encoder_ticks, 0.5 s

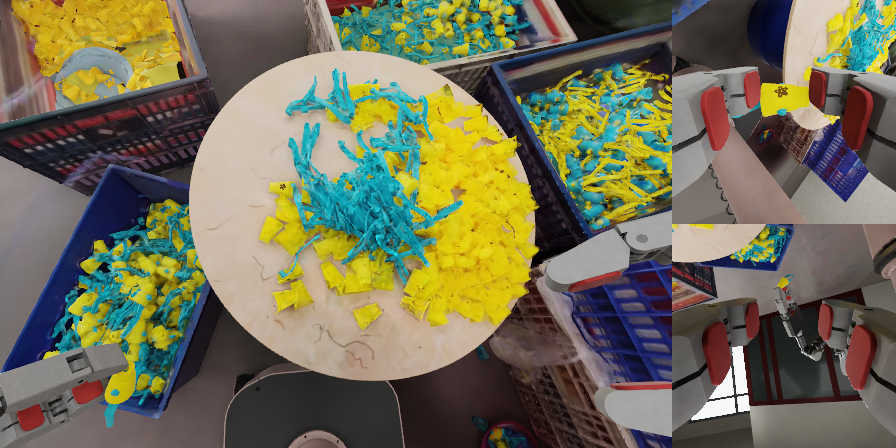R joints -31 83 -82 84 81 -128 -32, 369 -181 450, -13 85 -52, -98 -2 22, 68. L joints -82 -74 84 -134 -56 99 -62, 340 282 158, 26 -61 -75, 51 -57 64, 51. Camera 393 9 668, 27 -10 -96, -7 -99 9
1698,2996,1119,2999,2966,588,1687,68,1113,1211,3005,520,1411,3170,1337,51

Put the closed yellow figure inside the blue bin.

1698,2996,1119,2999,2966,588,1687,68,948,726,2806,542,2018,3391,2024,51
